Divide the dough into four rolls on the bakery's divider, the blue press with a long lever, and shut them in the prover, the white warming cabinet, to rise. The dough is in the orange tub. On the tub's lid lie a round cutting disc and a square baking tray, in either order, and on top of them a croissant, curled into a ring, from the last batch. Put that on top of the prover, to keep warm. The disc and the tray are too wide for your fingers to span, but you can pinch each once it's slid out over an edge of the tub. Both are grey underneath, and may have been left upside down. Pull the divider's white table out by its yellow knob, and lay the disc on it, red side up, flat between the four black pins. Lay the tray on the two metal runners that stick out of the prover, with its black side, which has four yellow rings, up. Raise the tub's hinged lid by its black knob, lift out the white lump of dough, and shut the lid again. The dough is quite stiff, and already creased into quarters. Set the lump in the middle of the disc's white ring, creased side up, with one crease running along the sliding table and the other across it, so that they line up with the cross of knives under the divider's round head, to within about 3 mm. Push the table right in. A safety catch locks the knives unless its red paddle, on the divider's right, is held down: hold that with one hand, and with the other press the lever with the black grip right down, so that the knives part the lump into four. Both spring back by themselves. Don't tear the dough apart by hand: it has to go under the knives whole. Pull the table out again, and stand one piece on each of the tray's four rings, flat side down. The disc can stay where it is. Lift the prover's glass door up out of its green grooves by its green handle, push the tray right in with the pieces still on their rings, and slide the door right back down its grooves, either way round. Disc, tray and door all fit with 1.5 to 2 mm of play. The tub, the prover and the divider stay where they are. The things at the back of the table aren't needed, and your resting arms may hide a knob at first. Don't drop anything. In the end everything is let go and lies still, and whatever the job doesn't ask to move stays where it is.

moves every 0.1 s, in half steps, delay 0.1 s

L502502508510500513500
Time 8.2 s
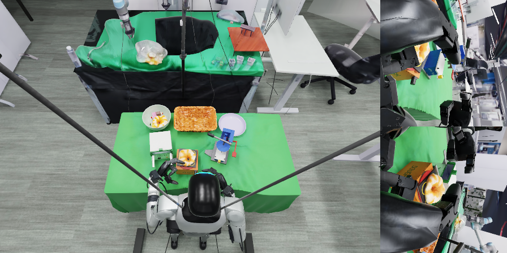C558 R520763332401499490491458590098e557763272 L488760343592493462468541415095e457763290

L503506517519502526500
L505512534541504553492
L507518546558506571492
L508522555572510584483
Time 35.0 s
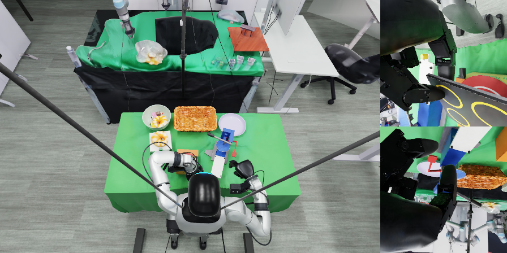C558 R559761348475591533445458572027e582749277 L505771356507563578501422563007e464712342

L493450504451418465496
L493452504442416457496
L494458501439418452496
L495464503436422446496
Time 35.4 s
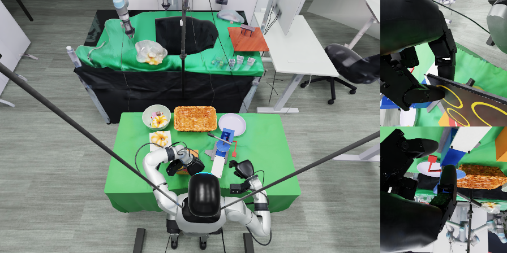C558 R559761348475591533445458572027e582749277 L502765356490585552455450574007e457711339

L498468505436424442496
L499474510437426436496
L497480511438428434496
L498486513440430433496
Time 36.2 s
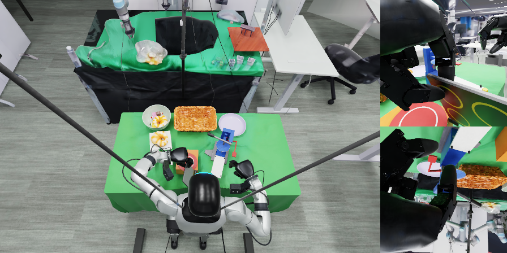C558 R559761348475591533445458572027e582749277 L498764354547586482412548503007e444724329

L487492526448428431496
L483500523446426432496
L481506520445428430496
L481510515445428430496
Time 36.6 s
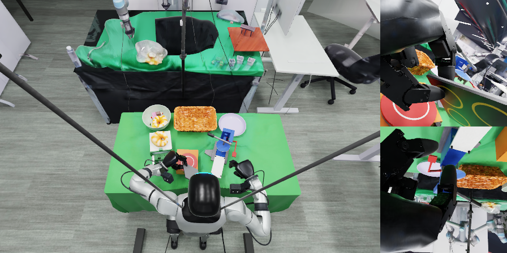C558 R559761348475591533445458572027e582749277 L496766356585552487450569448007e441735322

L480510513445430430496
L478510510443432431496
L477512508443434431496
L477514504442434429496e510546456
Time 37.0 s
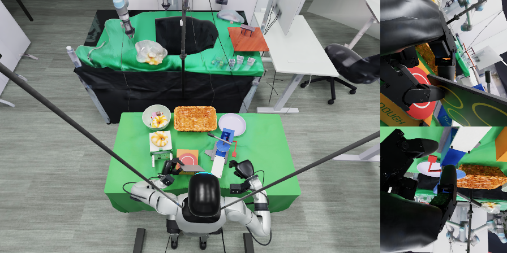C558 R559761348475591533445458572027e582749277 L492770357598512518509554416007e441744315

L479514503443436426496e513546454
L477512504445436425496
L477510504447440424497
L477514499446442420497
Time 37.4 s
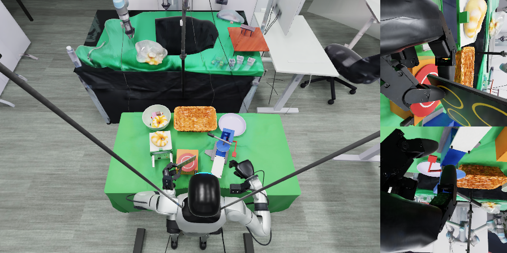C558 R559761348475591533445458572027e582749277 L487774358580485559560506420007e444752307

L477516497447442417497
L476516495448444415497e524530461
L476516493451446413497e523526460
L474514494455446411497
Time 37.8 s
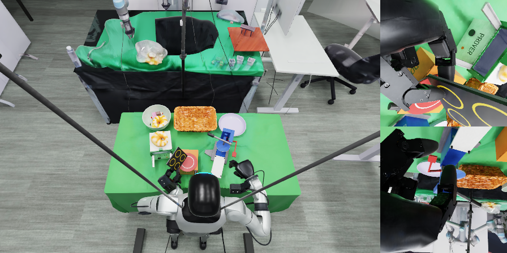C558 R559761348475591533445458572027e582749277 L481778356540481590574449456007e448757302

L476510497461448409497
L474514494464450406497
L474518494465452405497
L476516502473466414497
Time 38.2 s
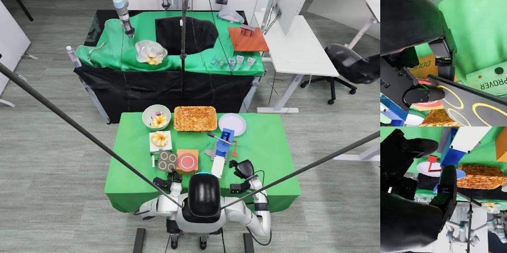C558 R559761348475591533445458572027e582749277 L475782355499497600543410497007e452760297

L478512510482480426497e584538408
L481498520495494450497
L473486526506500474497
L481486520508506493497
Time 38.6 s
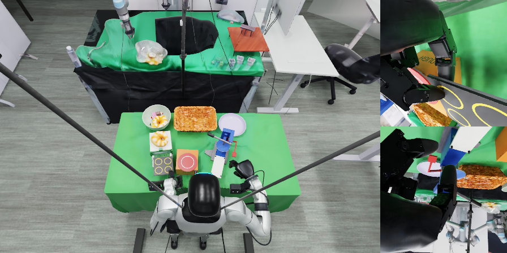C558 R559761348475591533445458572027e582749277 L471786355485515598500401515007e462765285

L498490508506506499497
L505488504506506503497
L512490505507506501497
L512490505507506501497
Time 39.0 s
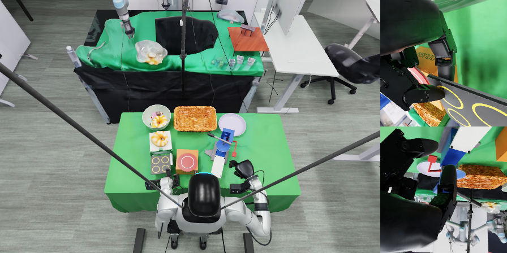C558 R559761348475591533445458572027e582749277 L469786356486515598497401515007e467766284

L513488507507506501497
L512490505504504500497
L508492502
L504494503
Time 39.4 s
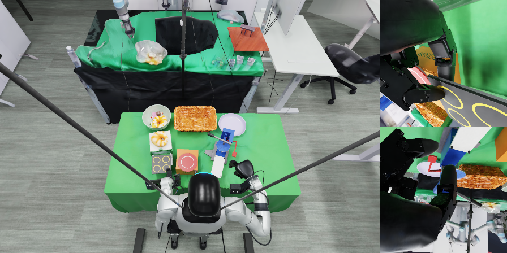C558 R559761348475591533445458572027e582749277 L470785357488514598498401513007e467766284

L501496502
L501498502
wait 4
L503508505503498496497
L506516510504496495497
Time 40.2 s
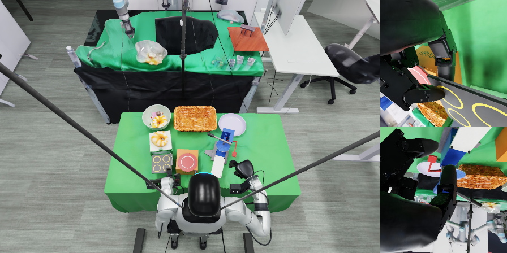C558 R559761348475591533445458572027e582749277 L470785357488512598498401512007e468766284

L505522513504494495497
L502524512504494495497
L502516508e524504503
L499510503e519502501
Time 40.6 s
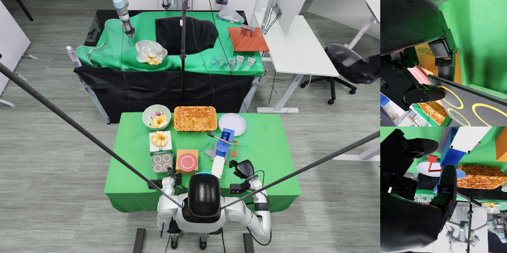C558 R559761348475591533445458572027e582749277 L471787359485509598495401509007e470766285

L496504500
L497504499
L499504498
L502504499
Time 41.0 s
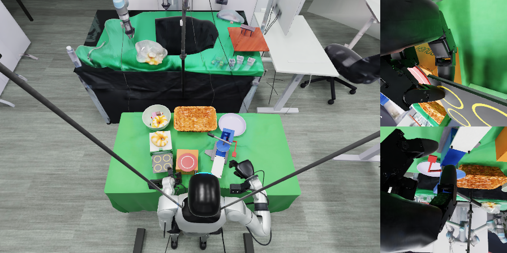C558 R559761348475591533445458572027e582749277 L471788360484509598494400508007e472767285

hold
hold
hold
hold
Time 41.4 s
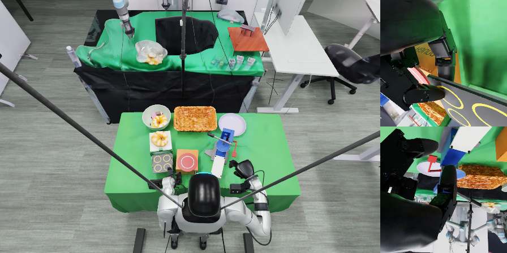C558 R559761348475591533445458572027e582749277 L471788360484509598494401509007e472767285

L500504500
L499510498
L500512500
L499514498e511500499
L499510498e511500499
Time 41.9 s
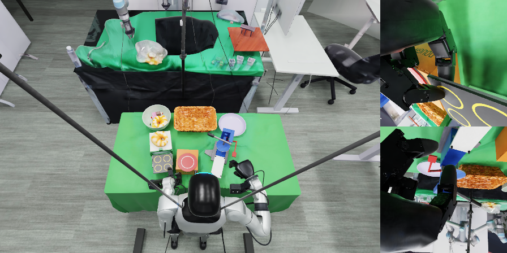C558 R559761348475591533445458572027e582749277 L471790360485509598495400508007e472767285

L496506497
L499502498499500503527
L501502497498500501527
L501502497498500501519
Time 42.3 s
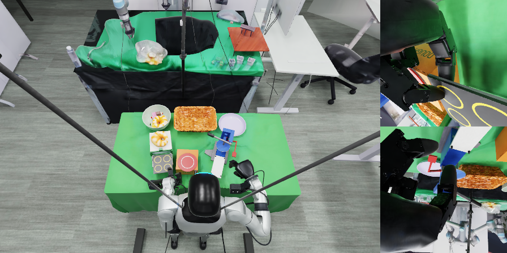C558 R559761348475591533445458572027e582749277 L471790360484509598494400508011e473767285

L501502497500500500514
L499502498500500500510
L499502498500500500508
L500500500500500500506
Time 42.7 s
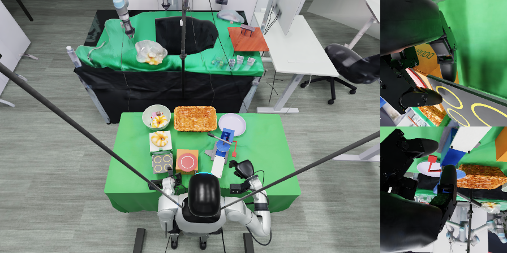C558 R559761348475591533445458572027e582750277 L471790360484509598495400508022e473767285

L500500500500500500506
L500500500500500500505
L500500500500500500505
L500500500500500500505
L500500500500500500505
L499500498500500500505
R484506509497496506500 L495500487498506513505
R468512516495492512500 L494498476496512525505
R432528531487484518492 L490494465496520541500
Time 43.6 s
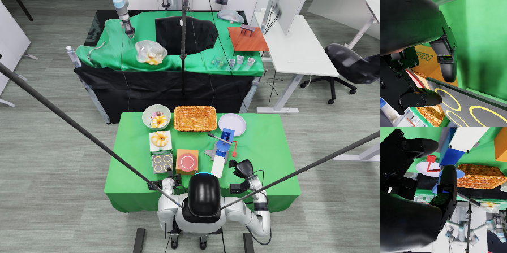C558 R557761349471590533444457571028e581751280 L470791357486510598501401511024e472766282

R407542538481478524492 L489492460498526549500
R383552549473472517486 L486484455503528555500e488480449
R371562549466470510488 L489474456513528557500e491474443
R365564550464470493486 L491458471527534570500
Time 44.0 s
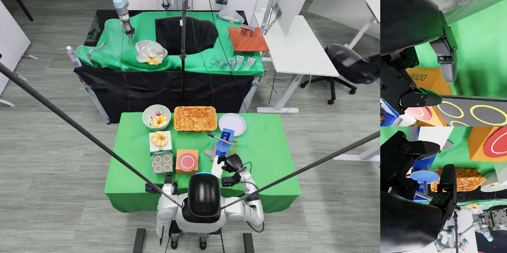C558 R541766357457588520441456568019e577756292 L468791350497509600528405510024e469763276

R366568547464470481491 L496446489540544581500
R368566546472474463490 L500440504547550588500
R370566542479476450495 L502442508545554589500
R387556535494482444500 L501444511544554592500
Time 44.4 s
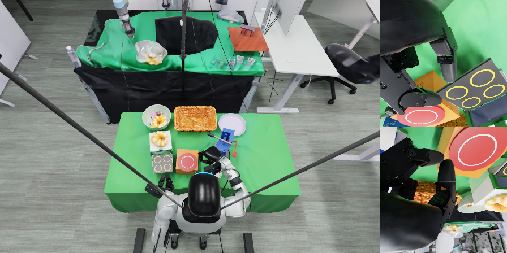C558 R516775366464593497426474563001e566759313 L467782348524491597567429477024e464759269

R407550531505486442500 L502450508541554594500
R436534522510490453500 L503452510541552594500
R458524519514492463500 L502454508539552595500
R479510512511496478500 L501454506537550596500
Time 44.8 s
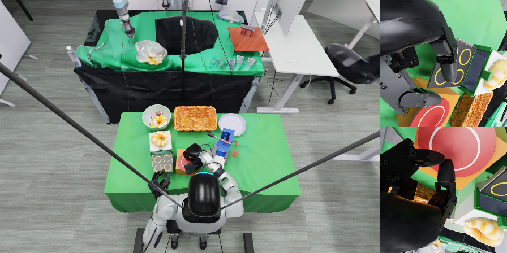C558 R501783371493600495417497556000e552756325 L468774349560492580578481440024e455755270

R490500508509496488500 L499452507538548598500
R495492507507498496500 L500452509537546599500
R492488507506496499500 L498454508537546599500
R492488507506496499500 L498454508538544600500
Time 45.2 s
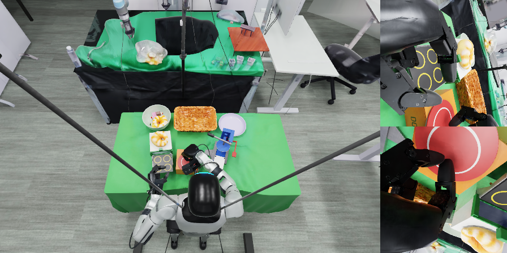C558 R500785371500600496417502555000e550755327 L469767350579519558550534420024e446749273

R492488507506496499500 L498452508539542599500
R495492503 L498454508540538601500
R497496502 L498452508542536600500
R497496502 L496458509536530590500
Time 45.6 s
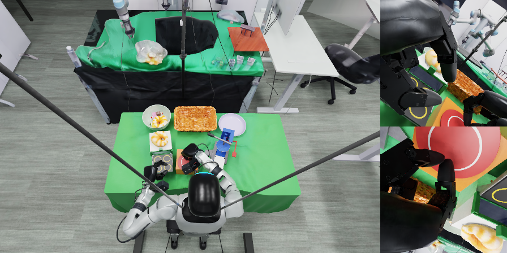C558 R500784372500600498416501555000e549754327 L469760351571555544497565424024e437740278

R498496501 L494462510534524577500
L494468510527516561500
L493472508523512549500
L493478508517506530500
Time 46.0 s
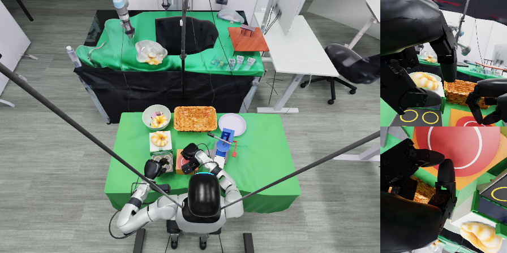C558 R499783373500600499416501554000e549754327 L470755351550574544457566439024e433733281

L493484508510502515500
L493488508507498505500
L490488508506498503500
L492488507506498503500
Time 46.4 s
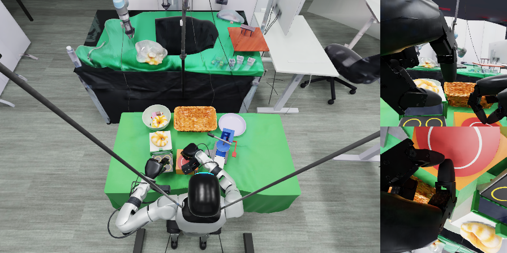C558 R499783372500600499416501554000e549754327 L470754351545577546450564442024e433731281

L492490507506498503500
L494494506
L496496505
L496498505
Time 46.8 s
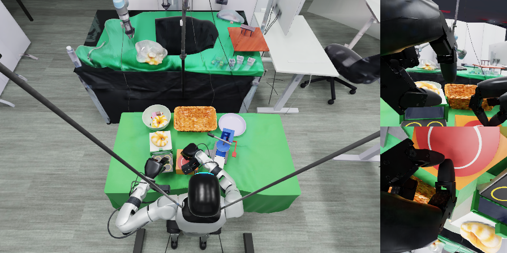C558 R499783372500600499416501554000e549754327 L469753352544576548449565443024e433731281

L497498502
hold
hold
hold
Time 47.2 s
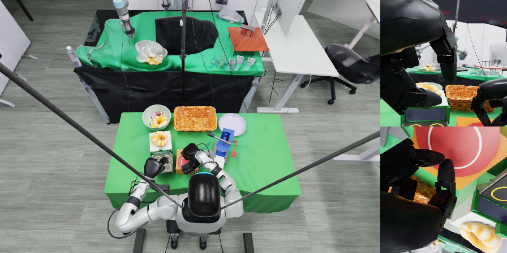C558 R499783372500600499416501554000e549754327 L469753352543576549449565444024e433731281

hold
R497512499
R496524497
R497532499
R496530497
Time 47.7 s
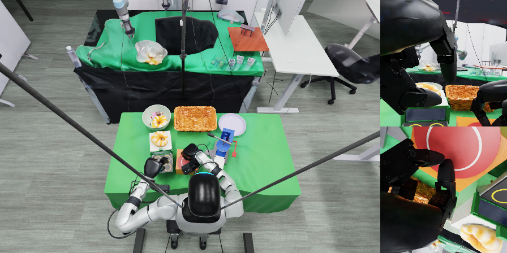C558 R499786372500600499416501555000e549755327 L469753352543576549449565444024e433731281

R497526499
R497522499
R498514497
R498508497
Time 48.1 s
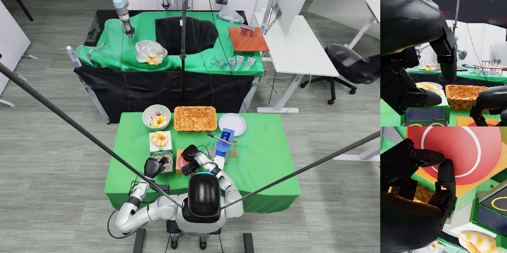C558 R499789373500600500416500555000e548755327 L469753352543576549449565444024e433731281

R500508496
R500508496
R499508487
R498508476
R498508464
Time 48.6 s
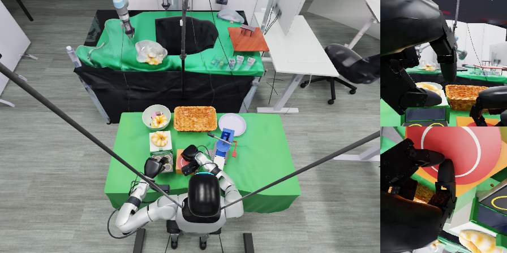C558 R499789372499600501416499555000e549756326 L469753352543576549449565443024e433731281

R499508457
R498506455
R499506457
R500506470
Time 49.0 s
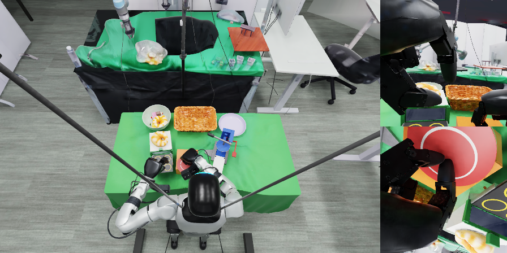C558 R498789367499600501416498555000e550758322 L469753352543576549449565443024e433731281

R502506483
R501508490
R502508492
R503508494
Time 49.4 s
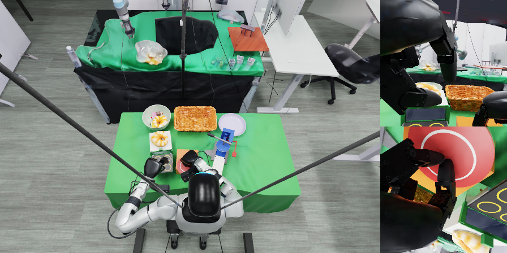C558 R498789364499600501416499554000e551759321 L469753352543576549449565443024e433731281

R503508494
R502508495
R502508495
R502488495
R502468495
R498454492504488495500
R491444496514478492500
R484454488525450479514
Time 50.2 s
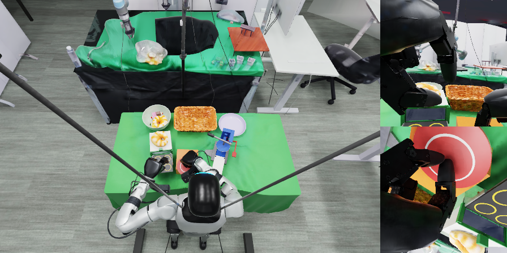C558 R499786362504600499414504551000e552759322 L469753352543576549449565443024e433731281

R480468477533428468511
R479484466536412462517
R478492460536404462514
R478498457534400463519
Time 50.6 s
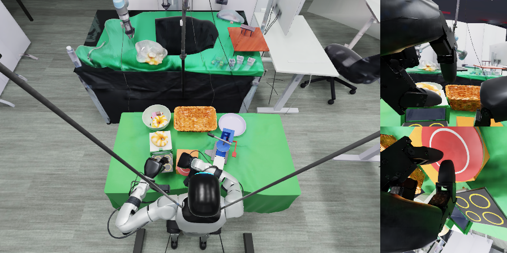C558 R497781358520595523402518512007e553753328 L469753352543576549449565443024e433731281

R482502455534398463516
R488510458533400461521
R494514460535402460518
R499520469539406455515
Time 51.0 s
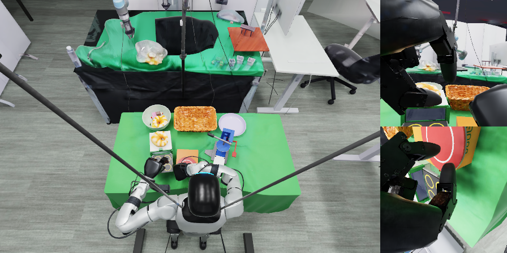C558 R494782350518582554419543460021e550745335 L469753352543576549449565443024e433731281

R505524476544410451512
R509528488547414449509
R516530496549418448507
R517526506545430454506
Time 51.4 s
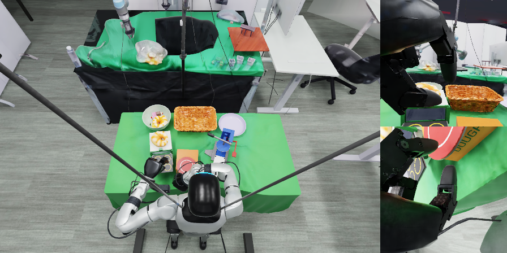C558 R495787346502562579466575442029e543739338 L469753352543576549449565443024e433731281

R516520512539440460505
R512512514529458470505
R509508511522468478505
R503502510510484490505
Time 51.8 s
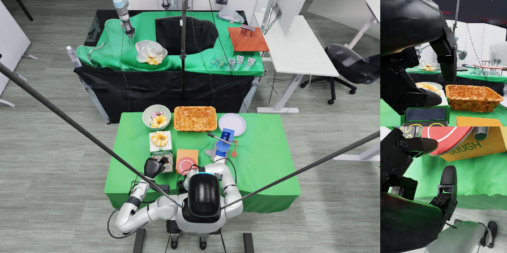C558 R498791346485545588504589455030e537737338 L469753352543576549449565443024e433731281

R498498508505494497500
R494494506
R494494506
R494494506
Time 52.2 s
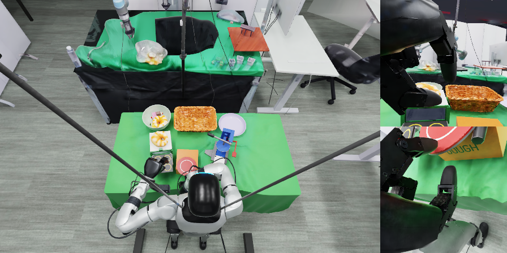C558 R499791347481543588510590458031e537736338 L469753352543576549449565443024e433731281

R494494506
R496494505
R497496504
hold
hold
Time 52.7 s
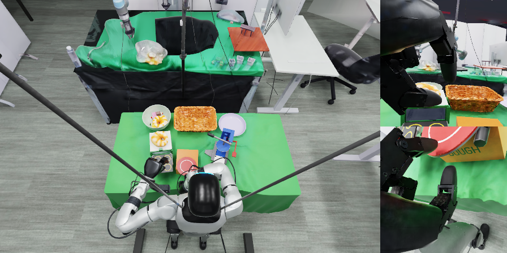C558 R498791347481542589509591459031e536736338 L469753352543576549449565444024e433731281

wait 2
R493500508500498500500
R489500517
R490498526
R494500526
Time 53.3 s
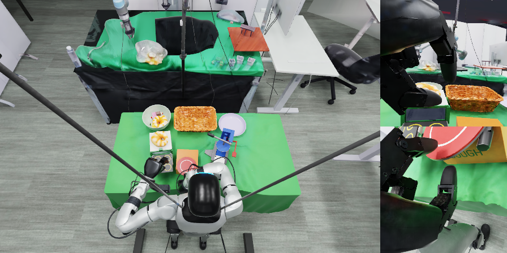C558 R497790349481543588509590458031e535735338 L469753352543576549449565444025e433731281

R495502524e487474505
R496502521e484472504
R499504510
R503508498
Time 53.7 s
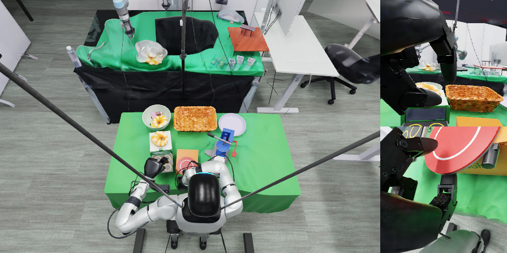C558 R495790353479541589509591460031e533731339 L469753352543576549449565444025e433731281

R503504498499500498468
R502502499499502498468
R503502501499502498480
R503502501499500498495
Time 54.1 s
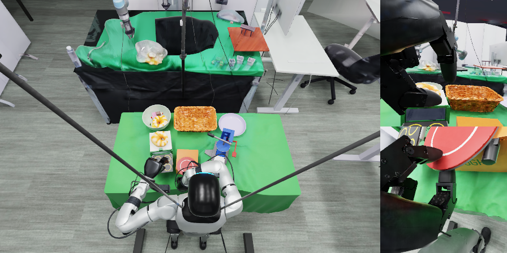C558 R495790353479542588509591459009e533731339 L469753352543576549449565444025e433731281

hold
Re497490502
Re497490502
hold
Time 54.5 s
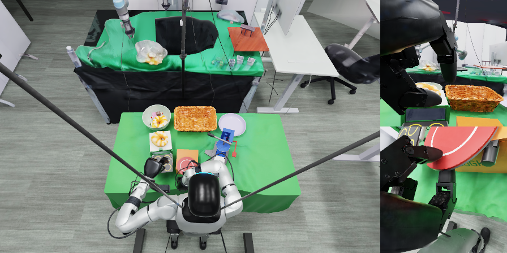C558 R495790353479542588510591460009e532730339 L469753352543576549449565444025e433731281

R501502497
hold
hold
hold
